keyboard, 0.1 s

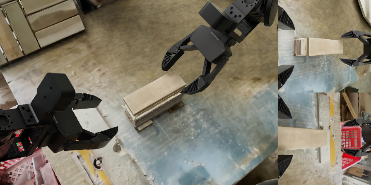R 82 551 307, -65 64 -40, -53 0 85, 70. L -71 544 214, 65 65 40, 53 0 -85, 71. Camera 670, 0 89 45, 100 0 0

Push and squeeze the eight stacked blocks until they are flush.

R> z2
